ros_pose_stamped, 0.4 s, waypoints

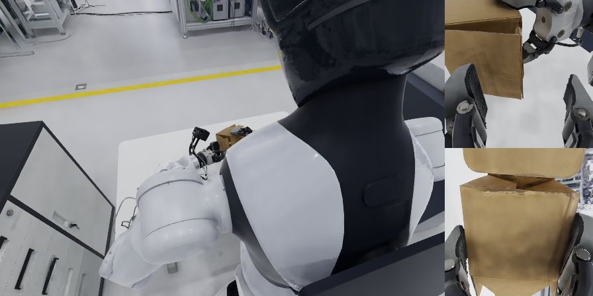R 451 -29 167, 50 82 -29, 41 7 91, 88. L 400 31 188, 35 -92 -18, -82 -40 41, 80. Camera -165 216 888, 62 -19 -76, -30 -96 0
right_pose: {position: {x: 0.4508, y: -0.0291, z: 0.1666}, orientation: {x: 0.337, y: 0.729, z: 0.592, w: 0.070}}
right_gripper: {position: 0.0883}
left_pose: {position: {x: 0.4003, y: 0.0307, z: 0.1880}, orientation: {x: 0.713, y: -0.289, z: 0.436, w: 0.467}}
left_gripper: {position: 0.0799}

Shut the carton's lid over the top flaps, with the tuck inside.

right_pose: {position: {x: 0.4506, y: -0.0291, z: 0.1664}, orientation: {x: 0.337, y: 0.729, z: 0.592, w: 0.069}}
right_gripper: {position: 0.0784}
left_pose: {position: {x: 0.4004, y: 0.0175, z: 0.1959}, orientation: {x: 0.707, y: -0.288, z: 0.444, w: 0.469}}
left_gripper: {position: 0.0803}
